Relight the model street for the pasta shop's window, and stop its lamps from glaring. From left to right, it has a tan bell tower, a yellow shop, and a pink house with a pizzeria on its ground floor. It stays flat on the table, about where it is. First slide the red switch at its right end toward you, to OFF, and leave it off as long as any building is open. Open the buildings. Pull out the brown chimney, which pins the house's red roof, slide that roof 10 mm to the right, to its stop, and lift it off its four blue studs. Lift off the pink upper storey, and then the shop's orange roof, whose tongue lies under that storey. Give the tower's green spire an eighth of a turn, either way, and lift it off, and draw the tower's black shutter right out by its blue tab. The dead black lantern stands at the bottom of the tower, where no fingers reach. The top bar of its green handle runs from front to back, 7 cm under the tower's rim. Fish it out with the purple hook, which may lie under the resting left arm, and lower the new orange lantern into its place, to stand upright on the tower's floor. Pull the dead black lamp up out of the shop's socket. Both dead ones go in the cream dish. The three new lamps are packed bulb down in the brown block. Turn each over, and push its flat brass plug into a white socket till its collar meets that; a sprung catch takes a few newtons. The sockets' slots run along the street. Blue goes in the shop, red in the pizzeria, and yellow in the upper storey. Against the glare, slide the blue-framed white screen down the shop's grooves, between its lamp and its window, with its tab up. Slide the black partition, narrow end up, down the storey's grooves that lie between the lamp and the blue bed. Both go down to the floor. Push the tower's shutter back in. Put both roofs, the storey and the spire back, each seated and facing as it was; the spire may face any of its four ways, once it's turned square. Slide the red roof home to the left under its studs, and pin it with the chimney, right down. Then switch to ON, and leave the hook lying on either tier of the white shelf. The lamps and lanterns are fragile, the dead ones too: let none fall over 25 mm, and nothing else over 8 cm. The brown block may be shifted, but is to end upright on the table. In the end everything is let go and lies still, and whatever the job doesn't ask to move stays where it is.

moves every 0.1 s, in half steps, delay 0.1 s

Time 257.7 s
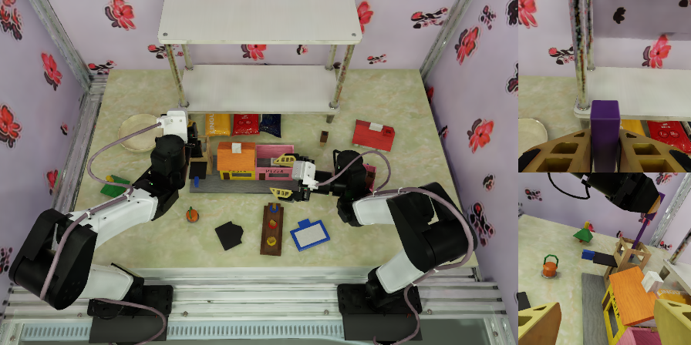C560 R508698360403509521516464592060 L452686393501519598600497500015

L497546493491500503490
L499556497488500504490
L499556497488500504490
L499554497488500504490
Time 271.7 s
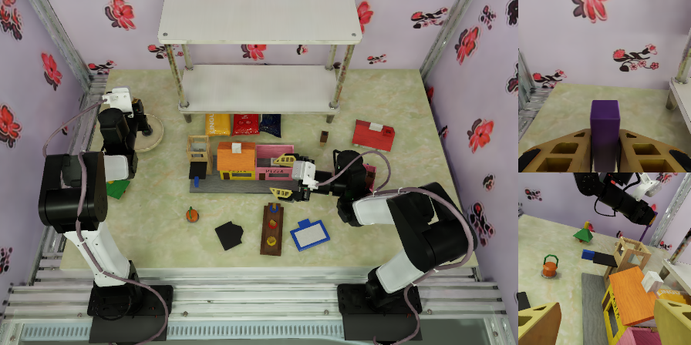C560 R508698360403509521516464592060 L410698421489517598599500511015

L482496502
L480496501500494500490
L482496502
L482498502500496500490
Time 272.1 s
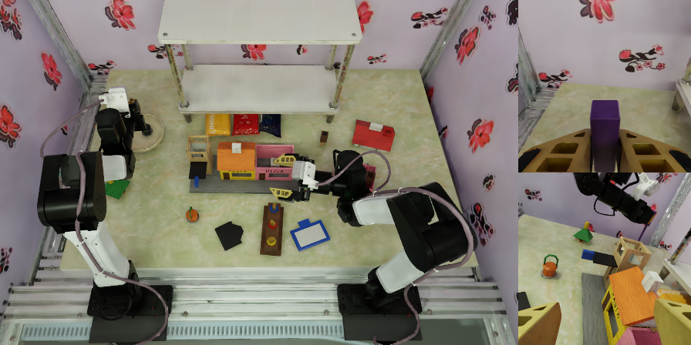C560 R508698360403509521516464592060 L407698421487517598599500513015

L480496501500494500490
L480496501
L488482499502496501490
L495468497504498501490
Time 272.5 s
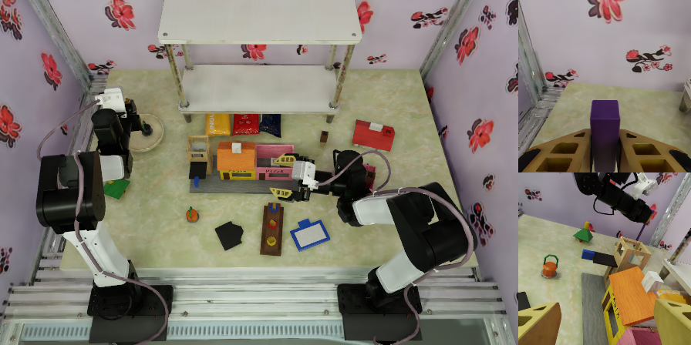C560 R508698360403509521516464592060 L404698420485517597599500515015

L500454493509498501490
L501442491511498502490
L502428487513498502490
L501418484516498501490
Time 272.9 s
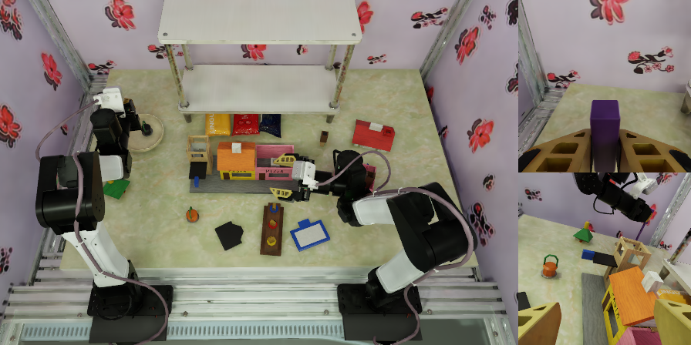C560 R508698360403509521516464592060 L404698420485517597599500515015

L501434484513498502490
L501456488509498501490
L500474490
L500478490
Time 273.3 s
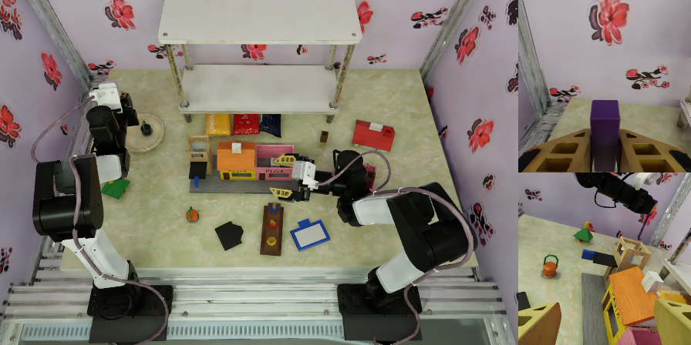C560 R508698360403509521516464592060 L404690420485511598599500515015

L500478490
L500478490
L501478491
L500482493
L499492497
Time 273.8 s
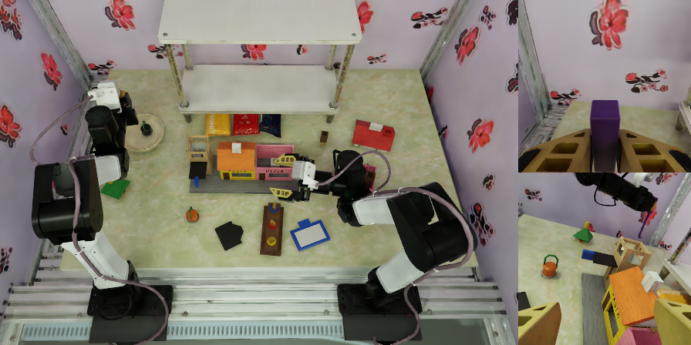C560 R508698360403509521516464592060 L404687419485509598599499515015

L501506498
L500512500
L500510500
L502508501
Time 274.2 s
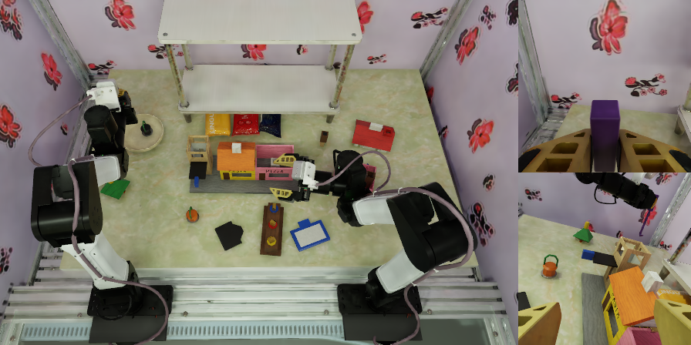C560 R508698360403509521516464592060 L404686418485508599599499515015

L502508501
L500508500
L499508502
L499508502
L500506500
L499504502
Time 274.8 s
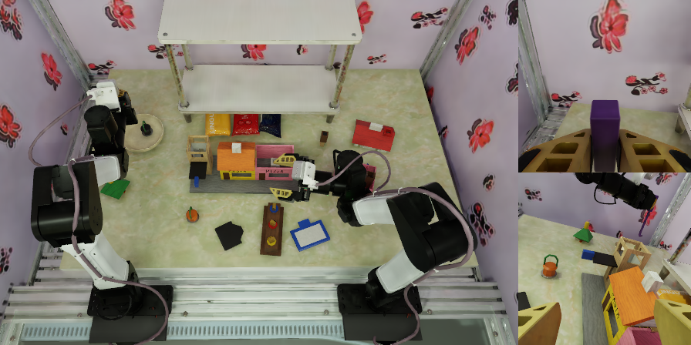C560 R508698360403509521516464592060 L404687418485509598599500515015

hold
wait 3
L512504475497502501490
L526506448496504499490
L529504440496504499490
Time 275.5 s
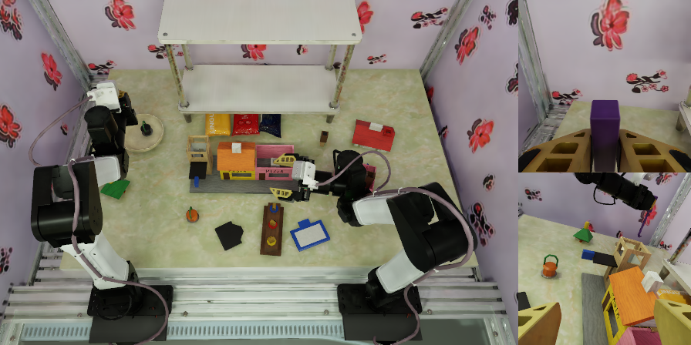C560 R508698360403509521516464592060 L404687418484510598599500516015

L536486433498506499490
L540478430
L540486423498504499490
L540494420496504499490
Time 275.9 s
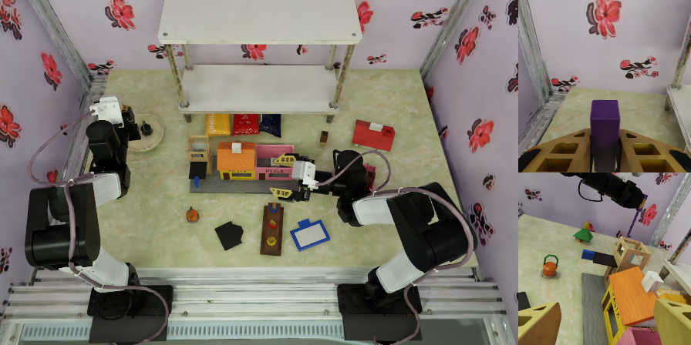C560 R508698360403509521516464592060 L409689405486513598599500514015

L538496419496504499490
L535502420494504498490
L537506421494504498490
L535510420492504497490
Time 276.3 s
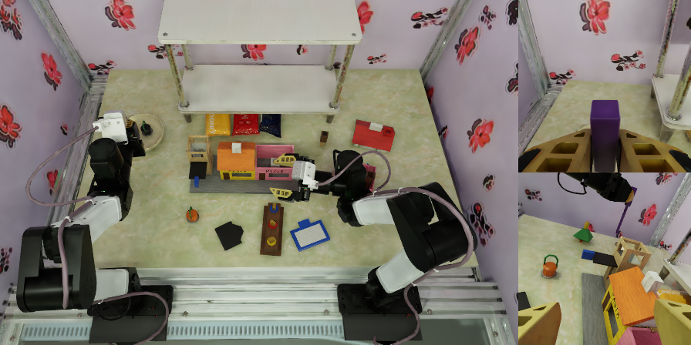C560 R508698360403509521516464592060 L415687392488514598599500512015

L534514422489502498490
L535516420489502498490
L538518419488502497490
L534526422485502497490
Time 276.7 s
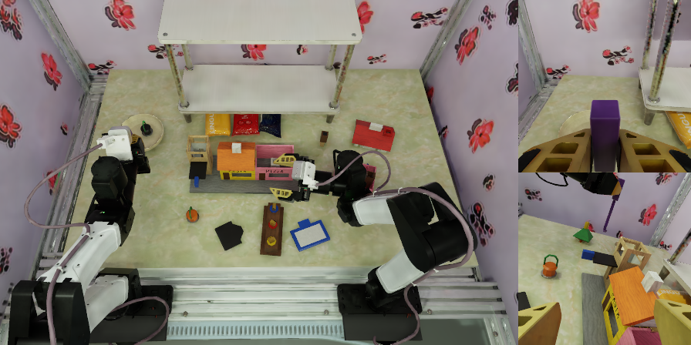C560 R508698360403509521516464592060 L421685380491515599600501509015

L539530425482502498490
L546534429478500497490
L548540433478500497490
L548540441475498498490
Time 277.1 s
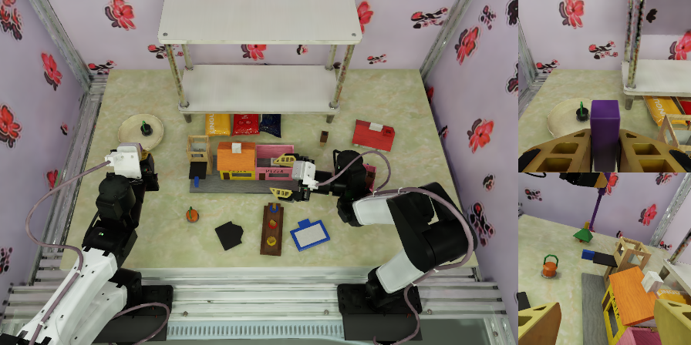C560 R508698360403509521516464592060 L428684369496516599600500504015

L539534449477494499490
L534526458481492499490
L524504468487490498490
L508488481495488497490
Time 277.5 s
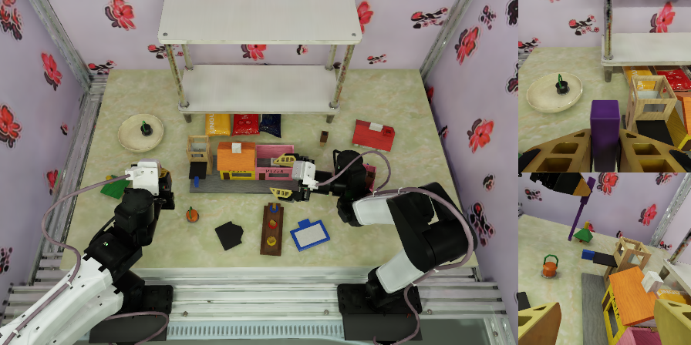C560 R508698360403509521516464592060 L439690360502527596600501498015

L505482486499488494490
L507486490498490496490
L514490490495494497490
L513486492498496496490
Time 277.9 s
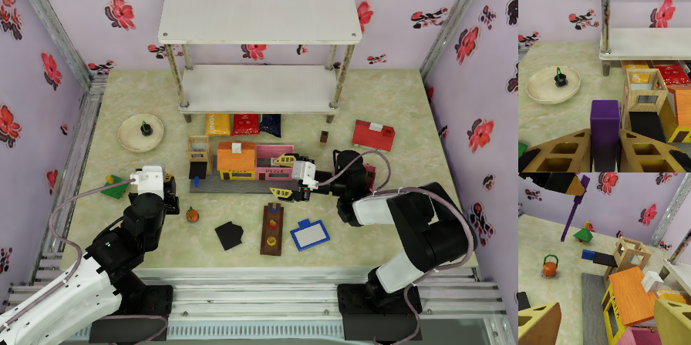C560 R508698360403509521516464592060 L442691357500530595600501500015

L513486492498496496490
L511486491
L513486492
L512486493498496496490
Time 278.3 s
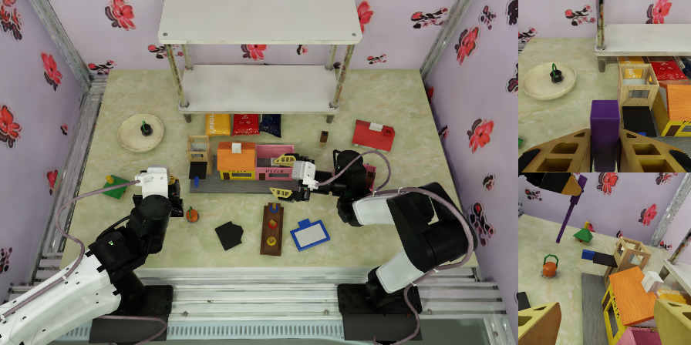C560 R508698360403509521516464592060 L445691355501531595600500499015

L507486497
L503484499
L500486500
L500486500
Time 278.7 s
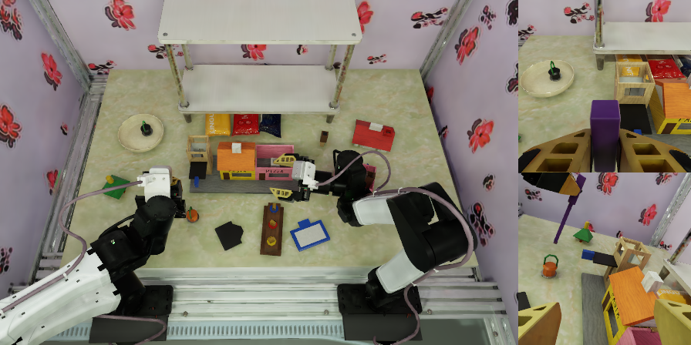C560 R508698360403509521516464592060 L446691354500533595600500500015

L502486501
L502486501
L502486501
L500492500
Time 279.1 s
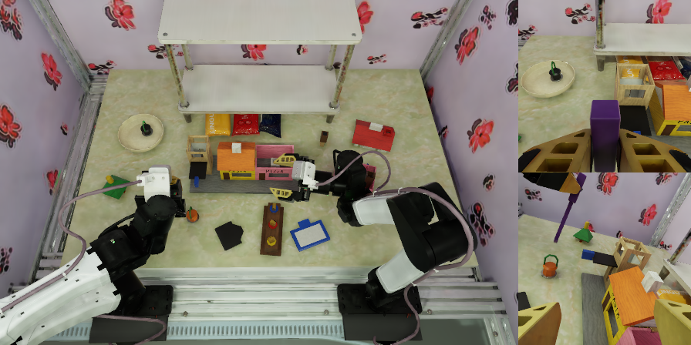C560 R508698360403509521516464592060 L446690354500532595600499501015

hold
hold
hold
hold
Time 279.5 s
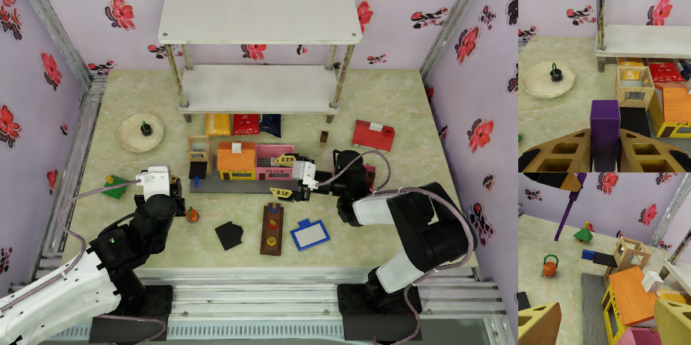C560 R508698360403509521516464592060 L446689354499532595600499501015

hold
L500516500
L500532500502502501490
L500546500
L500558500
L502554501
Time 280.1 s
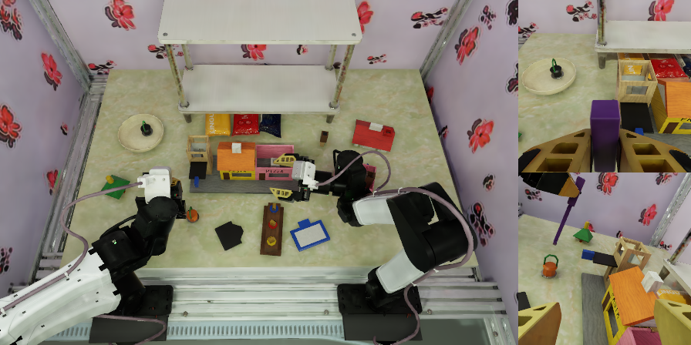C560 R508698360403509521516464592060 L446693354499533594600500501015

L505546503505502496490
L505530503505502496490
L505516503505502496490
L503506502505502496490
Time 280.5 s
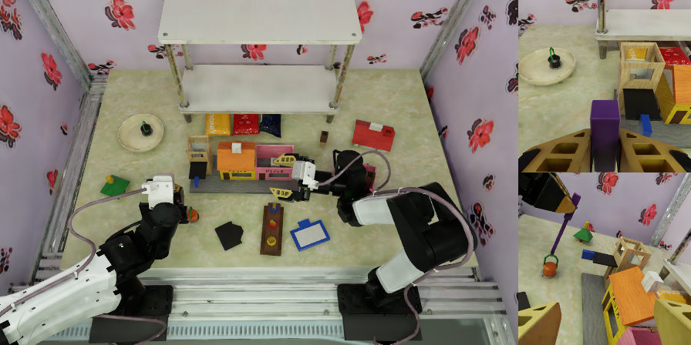C560 R508698360403509521516464592060 L446699354499534594600500501015

L512506501
L520510499
L523510499
L516504501
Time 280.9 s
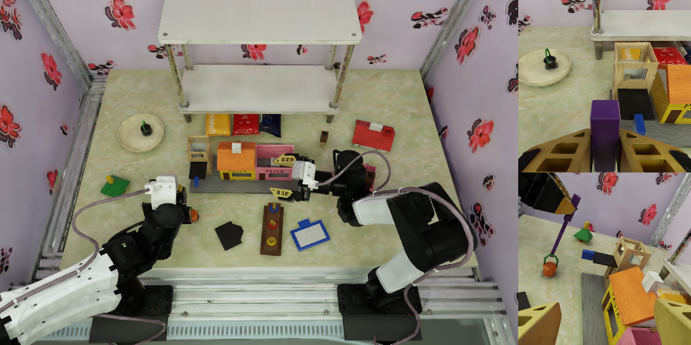C560 R508698360403509521516464592060 L447699354500533594600501500015

L512494503506498492490
L514490505507498490490
L518488505507498490490
L520486506507498490490
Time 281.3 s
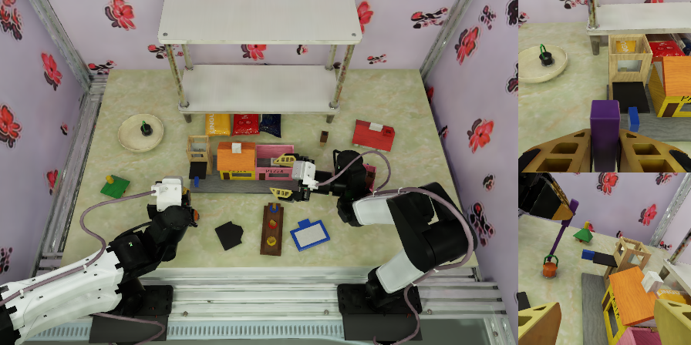C560 R508698360403509521516464592060 L450702353500535594600503499015

L515486506507498490490
L510484507507498490490
L507486504507498490490
L505486503507500490490
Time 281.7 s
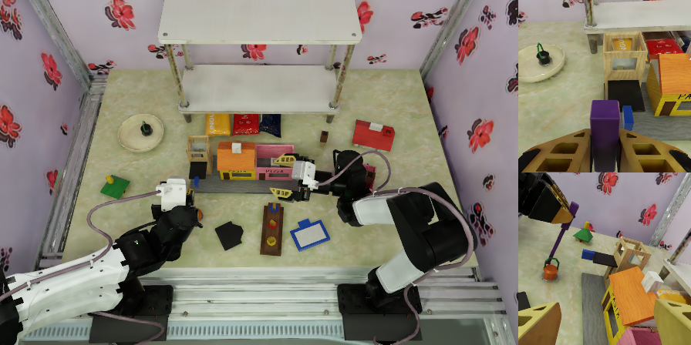C560 R508698360403509521516464592060 L451703354499535594600504499015

L504486505507500490490
L504486505506500492490
L502490504504500493490
L501494503
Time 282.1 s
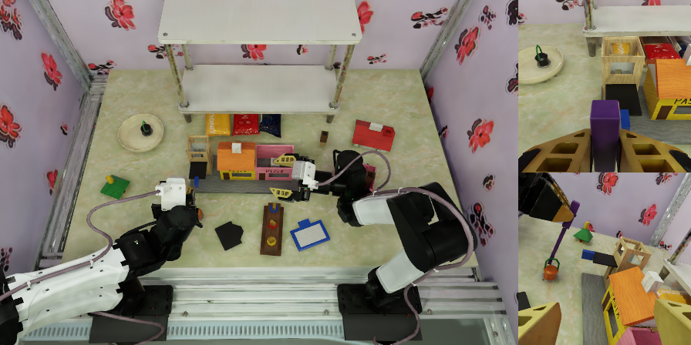C560 R508698360403509521516464592060 L452702354500534594600502499015

hold
hold
hold
L498504499
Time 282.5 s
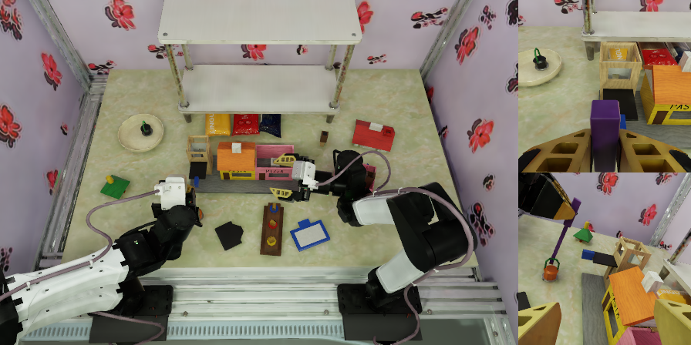C560 R508698360403509521516464592060 L453700354501532595600499499015

L498504499
L498506499
L498506499
L498506499
L498506499
L498506499
L499506497
L498506499
L498506499
L498506499
L498506499
L498506499
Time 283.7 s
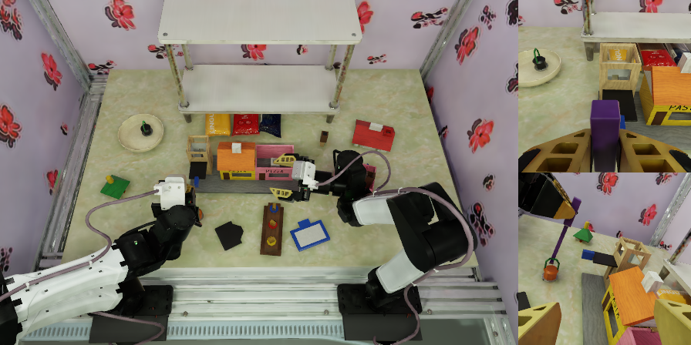C560 R508698360403509521516464592060 L453700354501532595600499499015

L498506499
L487506498
L477506499
L470504499
L471504500
L479494498497502505490
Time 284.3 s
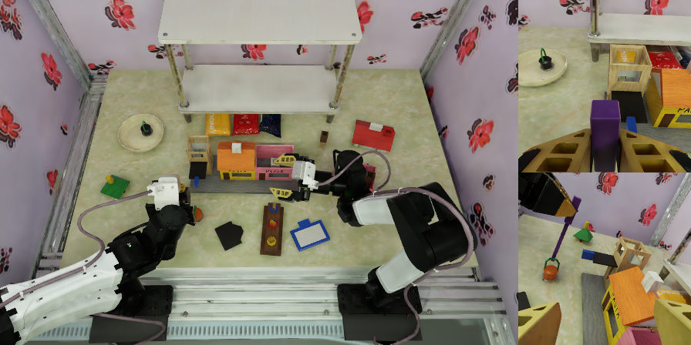C560 R508698360403509521516464592060 L449700354500531595600497501015

L487486498496504507490
L495472497496504507490
L498454499497504505490
L504436501
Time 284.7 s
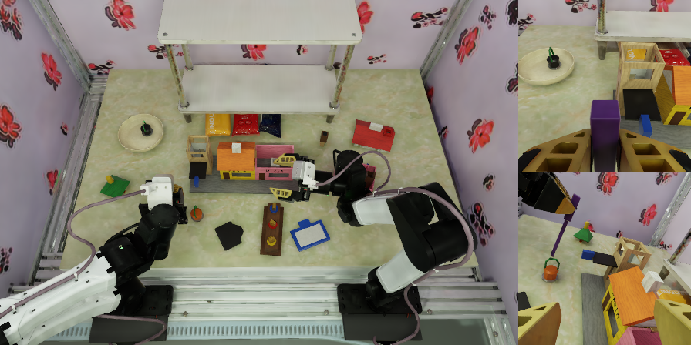C560 R508698360403509521516464592060 L445699354499533594600499501015

L503430502
L502450501
L502470501
L503484499
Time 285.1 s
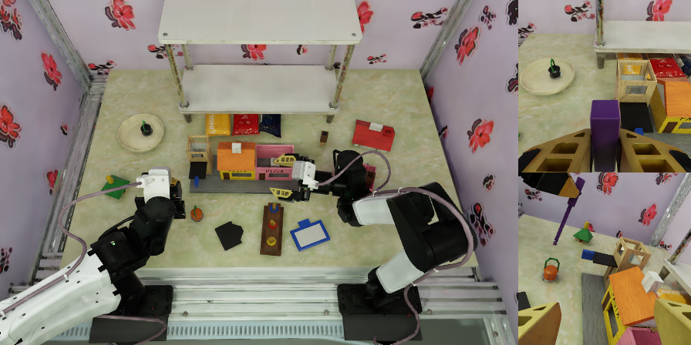C560 R508698360403509521516464592060 L445692354500533594600499500015

L504482501
L504480501
L506478502
L506480502
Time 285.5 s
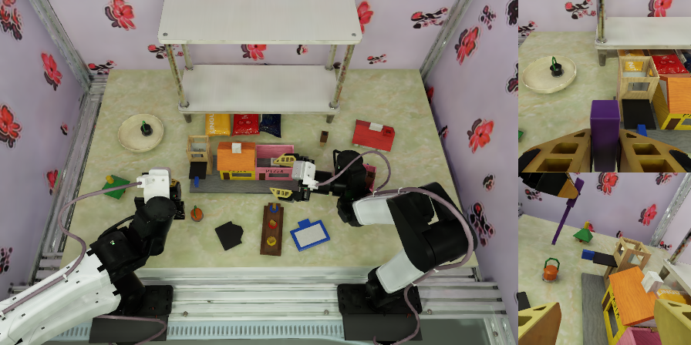C560 R508698360403509521516464592060 L445692354500534594600501500015

L504486501
L502494501
hold
hold
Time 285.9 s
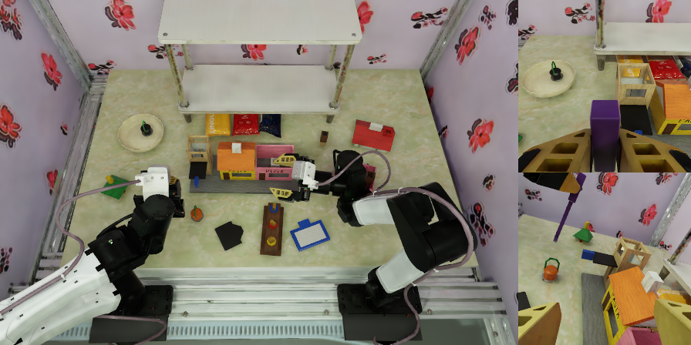C560 R508698360403509521516464592060 L446690354500533594600500500015

L508498503
L512498503
L515496506501498498490
L520498506
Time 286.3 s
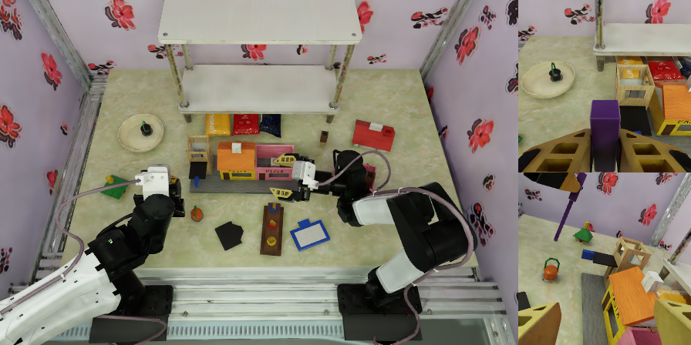C560 R508698360403509521516464592060 L446689354501533594600500499015

L520498506502496497490
L510492507506492495490
L503486507508492491490
L500482507510490490490
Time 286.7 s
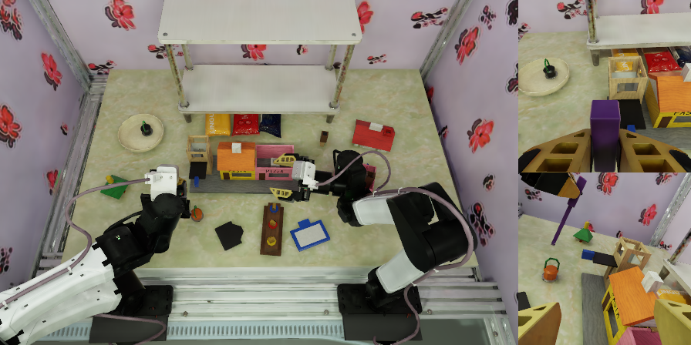C560 R508698360403509521516464592060 L449691354501536593600504497015

L500482507510492490490
L500482507510492490490
L501482506508492488490
L501486506507494490490
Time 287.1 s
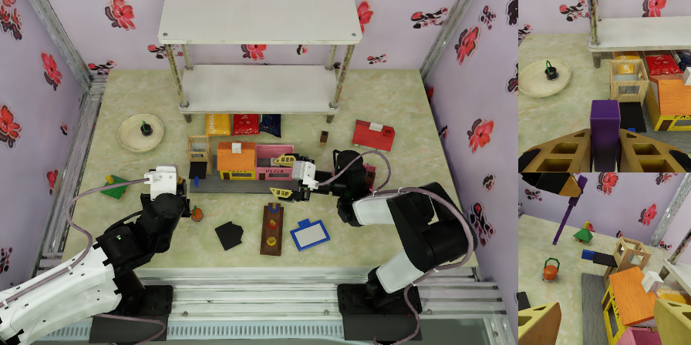C560 R508698360403509521516464592060 L449691355500534594600502499015

L501492503504496493490
L499496502
hold
hold
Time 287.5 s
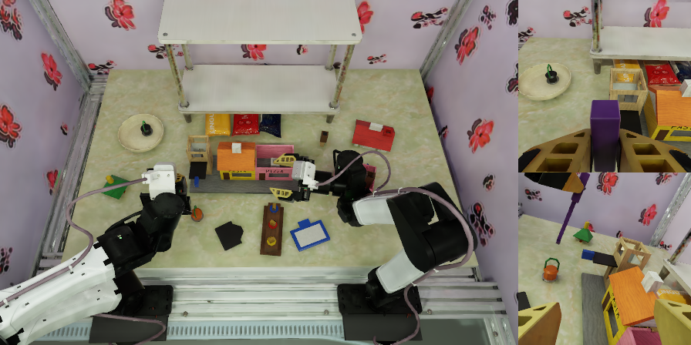C560 R508698360403509521516464592060 L449689355499532595600498502015

L501504498
L501504498
L501504498
L498504499
L498504499
L498504499
L498504499
L498504499
L498504499
L498504499
L500506500
L500506500
L500504500
hold
L499522497
L499538497499502502490
L499552497
L501554498
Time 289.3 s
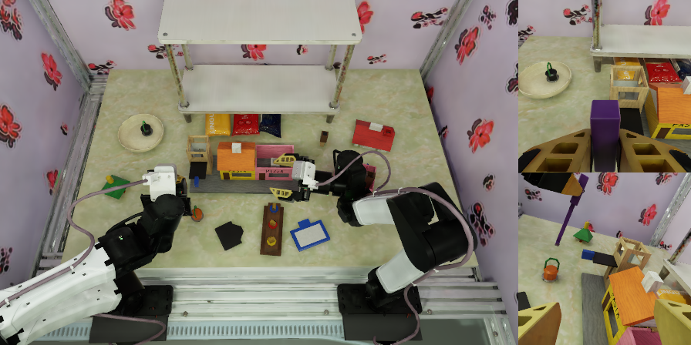C560 R508698360403509521516464592060 L449692355499532595600499501015

L506544502
L508536503503502495490
L508524503503502495490
L508510503504502493490
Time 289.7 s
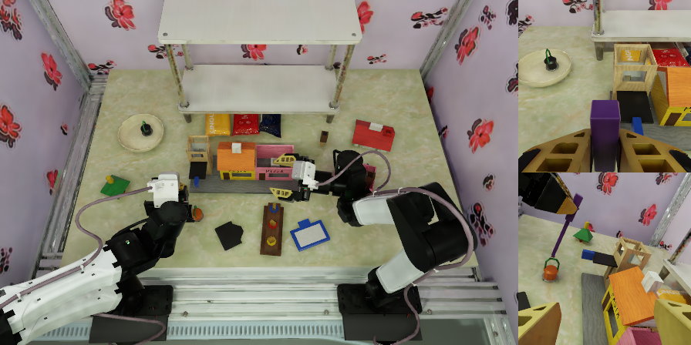C560 R508698360403509521516464592060 L448700355498534594600501502015

L508502503504502493490
L514502500503502495490
L520506499
L524506500
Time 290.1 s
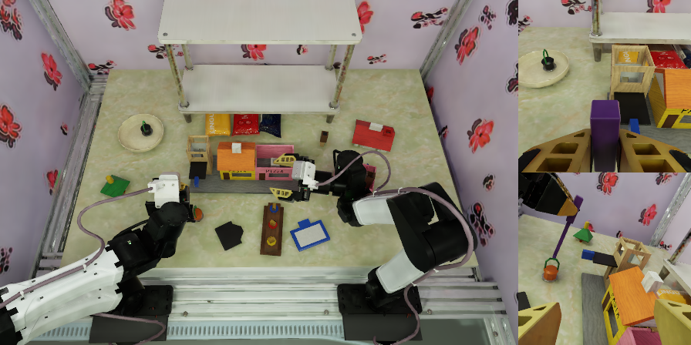C560 R508698360403509521516464592060 L449700355499533594600500501015

L516500501
L512490503504496493490
L515484503506496492490
L519482503507498490490
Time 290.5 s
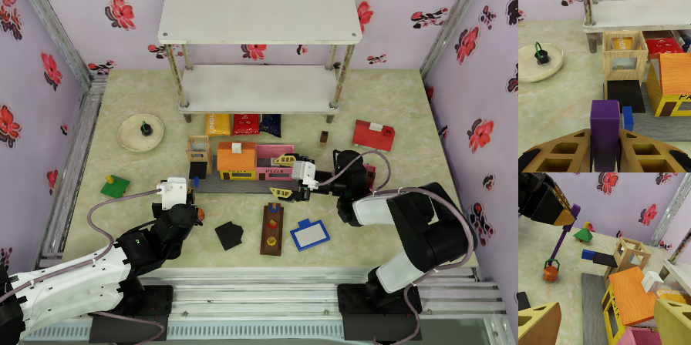C560 R508698360403509521516464592060 L452703355499536593600504499015

L524480504507498490490
L518478505507496490490
L513476506510496490490
L507476507510496490490
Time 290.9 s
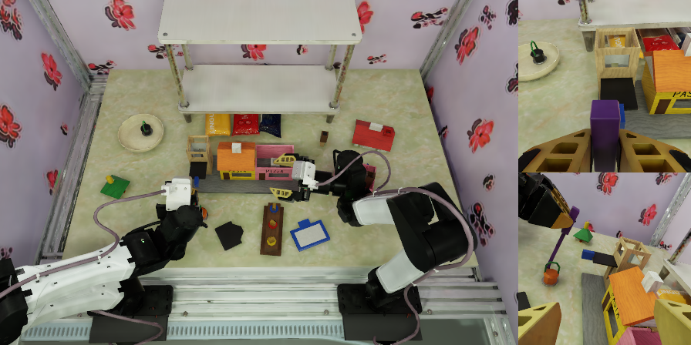C560 R508698360403509521516464592060 L454704354500536593600504499015

L505478506508496491490
L504482505506496492490
L504484505504496493490
L505484503504498493490
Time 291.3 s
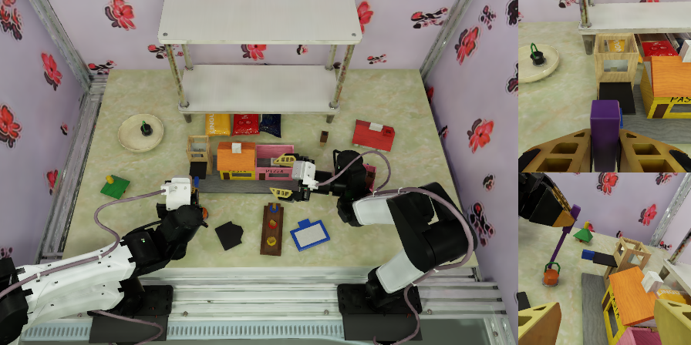C560 R508698360403509521516464592060 L454703355500535594600502500015

L505486503503498495490
L503492502
L502496501
hold
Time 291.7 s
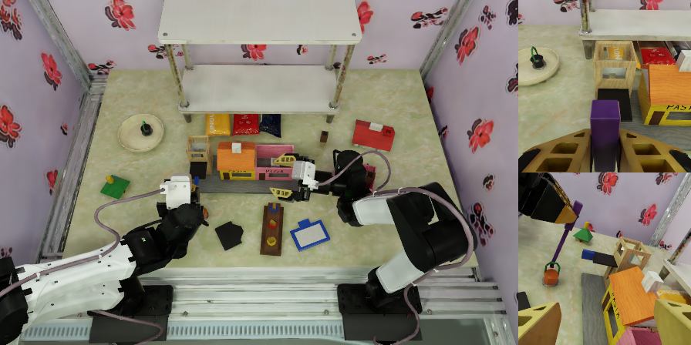C560 R508698360403509521516464592060 L455701355499533594600499501015

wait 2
L488502499
L478502500
L468502500
L462508499
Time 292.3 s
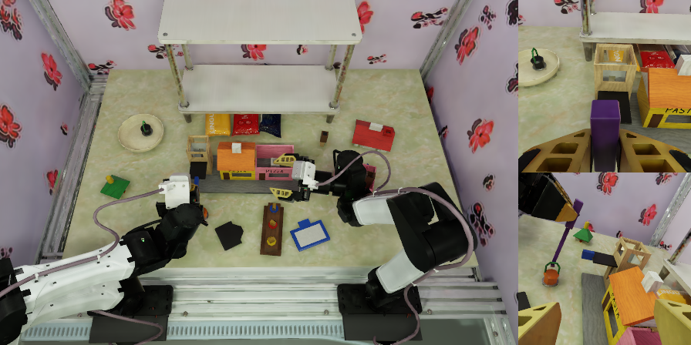C560 R508698360403509521516464592060 L455700355500532595600498501015

L467510495494504508490
L474512492491506513490
L482504490489508517490
L486492493489508517490
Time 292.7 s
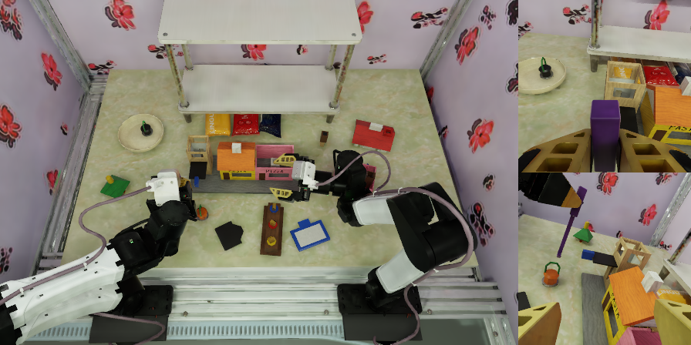C560 R508698360403509521516464592060 L450695356499528596600493504015

L492476494490508515490
L493468496492506512490
L492488494489506512490
L490508493489506512490
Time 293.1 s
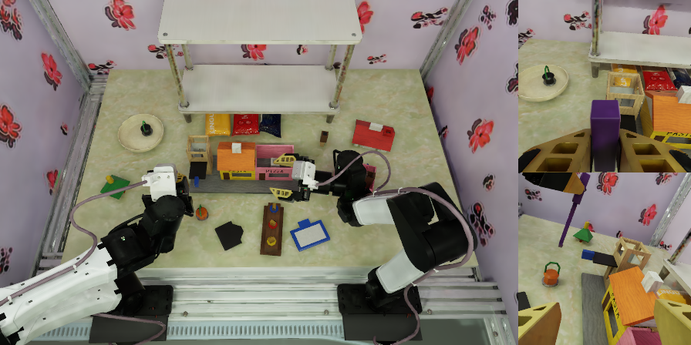C560 R508698360403509521516464592060 L450688356499528596600494503015

L490520493488506514490
L495520494489506512490
L495518494490506510490
L495514497492506509490
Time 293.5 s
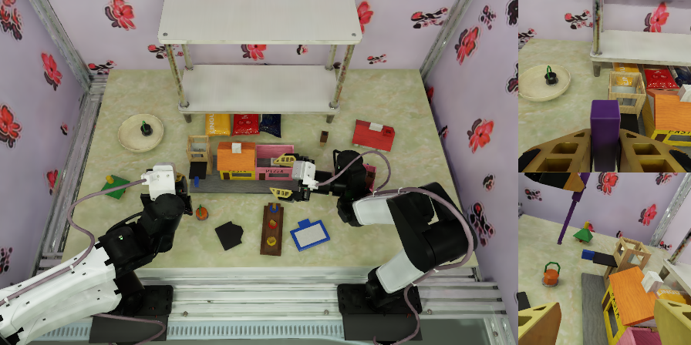C560 R508698360403509521516464592060 L449689355499530595600496502015

L497510498496504507490
L498506499
L501504498
hold
